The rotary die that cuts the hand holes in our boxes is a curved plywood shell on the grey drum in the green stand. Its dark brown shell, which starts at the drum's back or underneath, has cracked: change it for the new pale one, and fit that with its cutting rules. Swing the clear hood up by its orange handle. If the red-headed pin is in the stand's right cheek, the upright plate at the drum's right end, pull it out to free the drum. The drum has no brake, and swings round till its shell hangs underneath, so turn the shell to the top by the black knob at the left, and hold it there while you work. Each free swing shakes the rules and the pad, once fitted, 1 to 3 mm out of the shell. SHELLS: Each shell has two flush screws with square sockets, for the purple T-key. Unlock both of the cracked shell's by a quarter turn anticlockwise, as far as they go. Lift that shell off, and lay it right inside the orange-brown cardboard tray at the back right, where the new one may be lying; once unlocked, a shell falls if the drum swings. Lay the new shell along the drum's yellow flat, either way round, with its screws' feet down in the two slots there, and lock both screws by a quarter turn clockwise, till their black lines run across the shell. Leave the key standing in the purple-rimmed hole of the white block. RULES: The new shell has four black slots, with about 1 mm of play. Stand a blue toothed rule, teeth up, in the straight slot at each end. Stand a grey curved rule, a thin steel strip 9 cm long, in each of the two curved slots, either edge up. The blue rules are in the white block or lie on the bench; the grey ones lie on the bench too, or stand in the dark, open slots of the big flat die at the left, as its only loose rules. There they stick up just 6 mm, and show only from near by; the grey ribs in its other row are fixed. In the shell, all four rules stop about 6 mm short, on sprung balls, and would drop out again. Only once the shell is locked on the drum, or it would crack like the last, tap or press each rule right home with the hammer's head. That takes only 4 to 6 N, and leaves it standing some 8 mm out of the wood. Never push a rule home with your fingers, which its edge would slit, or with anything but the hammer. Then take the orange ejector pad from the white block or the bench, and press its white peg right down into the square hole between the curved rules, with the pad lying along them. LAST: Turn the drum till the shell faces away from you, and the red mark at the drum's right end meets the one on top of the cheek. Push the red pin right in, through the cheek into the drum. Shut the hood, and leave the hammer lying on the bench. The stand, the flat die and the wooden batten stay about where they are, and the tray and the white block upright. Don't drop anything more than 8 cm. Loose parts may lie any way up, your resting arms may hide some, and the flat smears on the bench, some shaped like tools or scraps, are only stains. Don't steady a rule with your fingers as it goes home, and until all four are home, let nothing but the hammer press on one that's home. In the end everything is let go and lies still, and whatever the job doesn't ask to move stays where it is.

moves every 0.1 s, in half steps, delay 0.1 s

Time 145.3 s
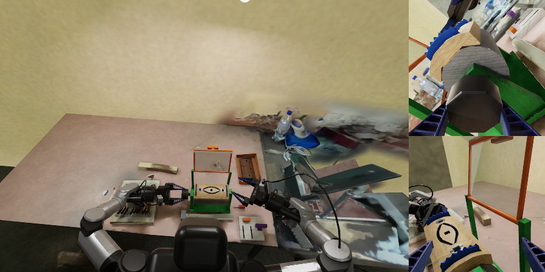C545 R544716377411497545545508589100e616682287 L482744375600499499500576435054e390709321

R499520493513472478500
R496520494512470477500
R495522493509470478500
R494526495505470476500
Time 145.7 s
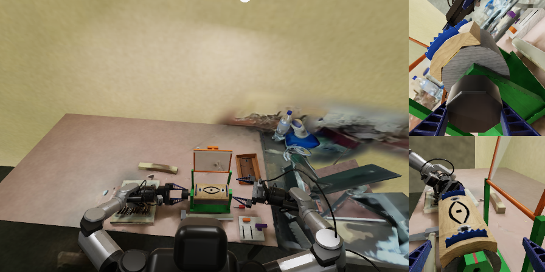C545 R543720374404509525525495597102e613682296 L482744375600499499500576435054e390709321

R491530496503470477500
R496518500501482485500
R495514502500492491500
R489514499500494496500
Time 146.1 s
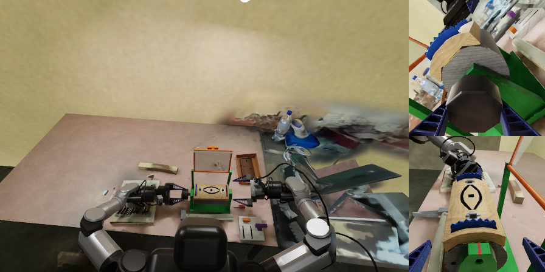C545 R542725374403521510508491599102e610683305 L482744375600499499500576435054e390709321

R486514497500494496500
R492514498500496496500
R492512498499496497500e499510506
R492512498497496496500
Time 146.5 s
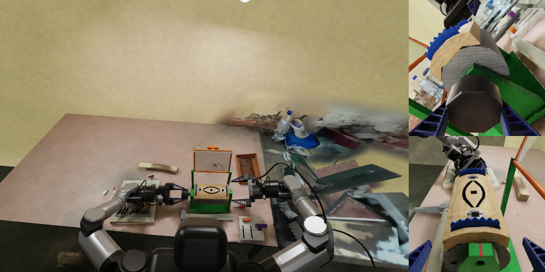C545 R540727374403524506504491599102e609683307 L482744375600499499500576435054e390709321

R493510501
R493510501499496497500
R496510500
R498506499
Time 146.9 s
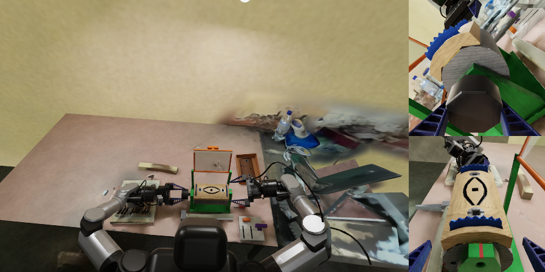C545 R538729374403525504502491600102e608684308 L482744375600499499500576435054e390709321

hold
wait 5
R489506499
R479510501501498498500
R478510500
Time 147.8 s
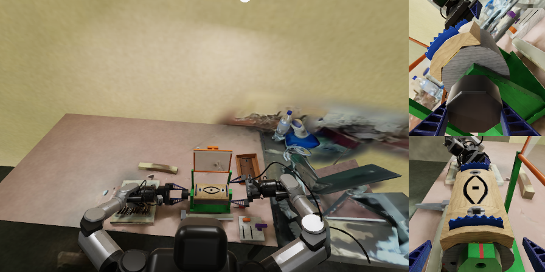C545 R537730374403526503501491600102e608684309 L482744375600499499500576435054e390709321

R484506501
R488506501
R488506501
R488506501
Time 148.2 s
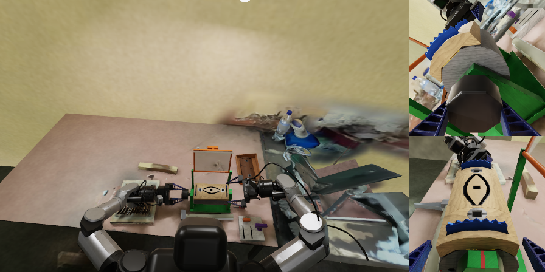C545 R534732374404527503500491600102e607685310 L482744375600499499500576435054e390709321

R488504501
R490504502
R493504501
R496502500
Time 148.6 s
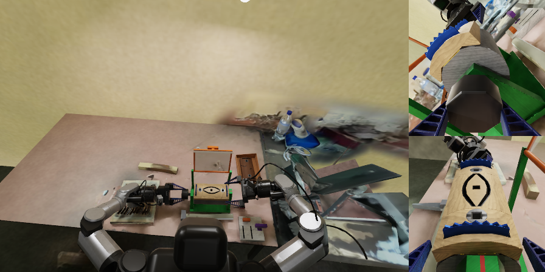C545 R532733374404527503500491600102e607685311 L482744375600499499500576435054e390709321

hold
R497500501502500501460
R497498501502500501460
R498498499500500500470
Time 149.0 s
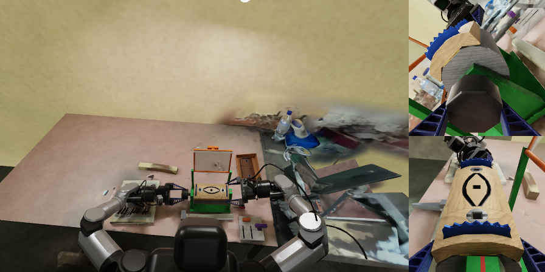C545 R532734374404526503500490600087e607685311 L482744375600499499500576435054e390709321

R498498499500500500476
R498498499500500500476
R498498499500500500476
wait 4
L500500500500500500521
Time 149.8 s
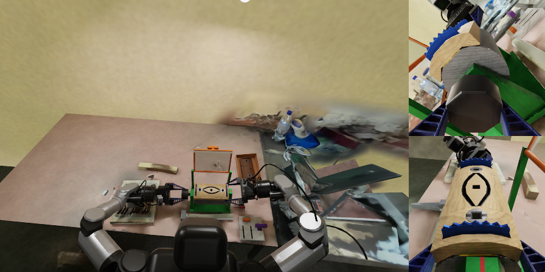C545 R532733374404527503501490600084e607685311 L482744375600499499500576435054e390709321

L500500500500500500521
L500500500500502500517
hold
hold
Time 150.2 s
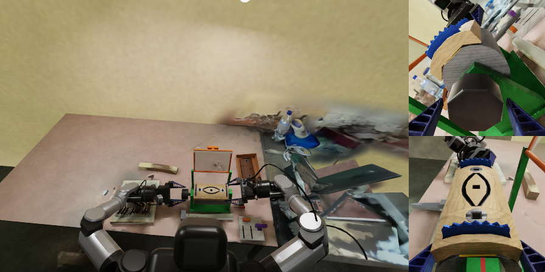C545 R532733374404527503500490600084e607685311 L482744375600499499500576435074e390709321

hold
hold
L487498498
L474496498
L470498503
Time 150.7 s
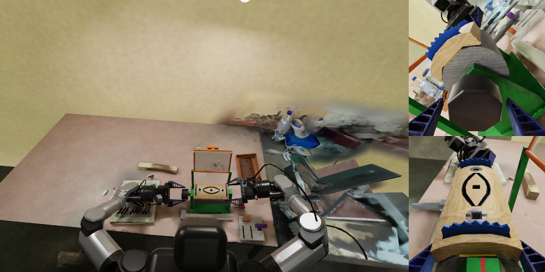C545 R532733374404527503500490600084e607685311 L481743375600499498500576435074e390709321

L481502502
L487502500
L485500499
L484500501
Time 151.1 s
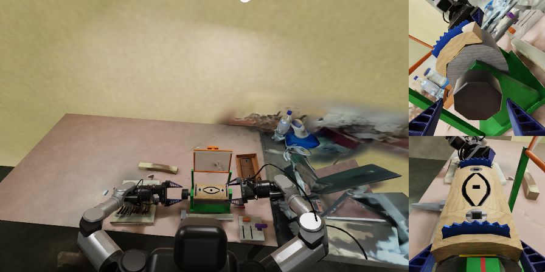C545 R532733374404527503500490600084e607685311 L477743375600499498500576435074e389709321

L485502499
L487502500
L487502500
L487500500
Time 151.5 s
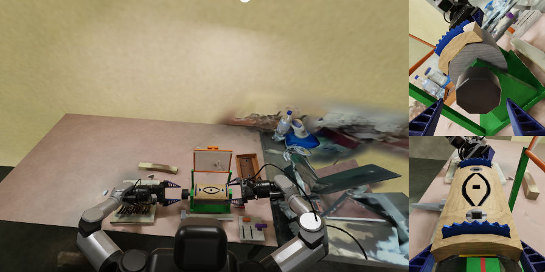C545 R532733374404527503500490600084e607685311 L475743375600499498500576435074e389708320

L489502499
L494502499
hold
hold
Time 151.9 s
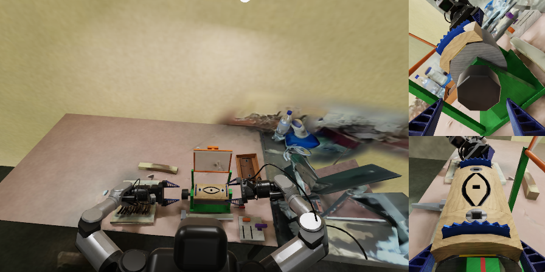C545 R532733374404527503500490600084e607685311 L473743375600499499500576435074e388707319

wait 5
L481494506492486503500
L463486511483474507500
L457484510479468507500
L463484506479470505500
L463488506479470505495
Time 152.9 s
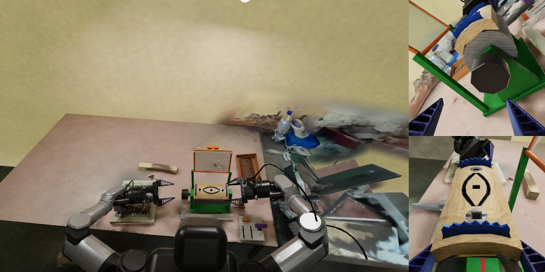C545 R532733374404527503500490600084e607685311 L466740378598504517510568427074e381700310

L464490509481470506495
L464492509481468506491
L464492509481468506494
L463492506482468505486
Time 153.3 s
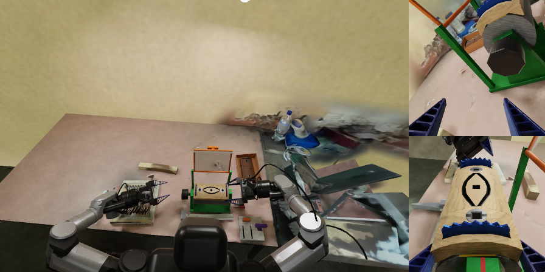C545 R532733374404527503500490600084e607685311 L457739381591513539525558422066e377691299

L465490507482468505489
L463490506482468505489
L463488506483468503494
L463490506483468503491
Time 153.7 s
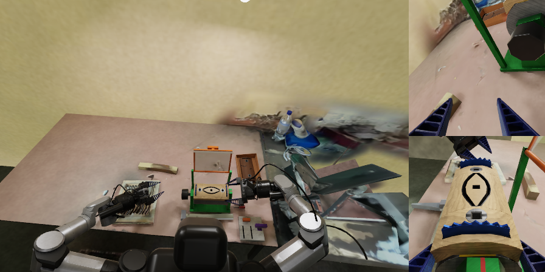C545 R532733374404527503500490600084e607685311 L449738383580522555540550423053e375684290

L462492504483470503494
L462490501483468503492
L460492500483468503494
L463492497483470503491
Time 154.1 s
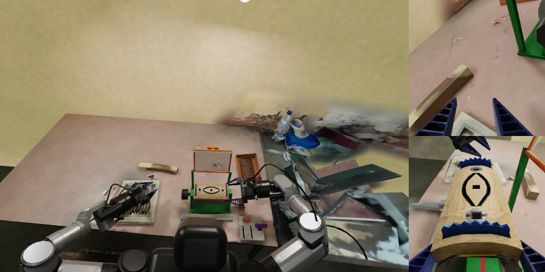C545 R532733374404527503500490600084e607685311 L439737384562533571559540430042e376678280

L461494498483468503494
L461496494483468503492
L460498491481470502494
L461500489482470500491
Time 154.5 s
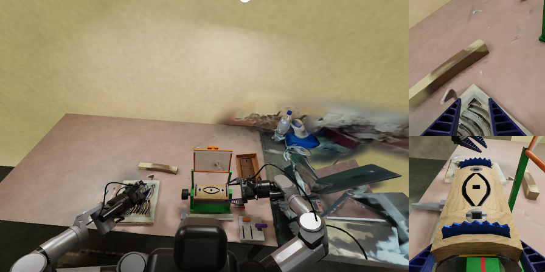C545 R532733374404527503500490600084e607685311 L429737383543545578574532441032e376676272

L460504487481470502494
L460508482480470499492
L461508480480470499494
L461512476479472498491
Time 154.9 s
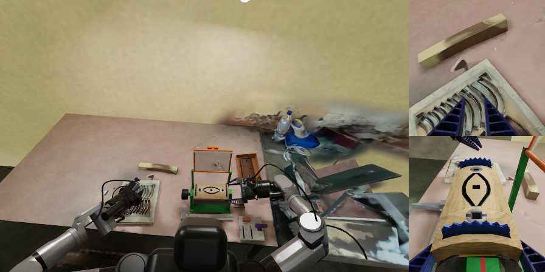C545 R532733374404527503500490600084e607685311 L420739380525557579586524456022e377675269

L462514472477474497494
L461520471474474498494
L461522471475472496500
L466524470475474496500
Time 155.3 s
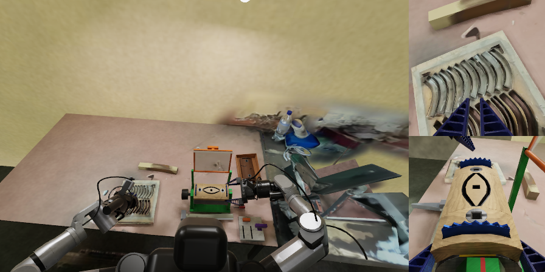C545 R532733374404527503500490600084e607685311 L411743374511570571594515470014e377674268

L470526470475476496500
L484514483484486496500e494514508
L489512486487488496500e493516510
L490514484485488495500
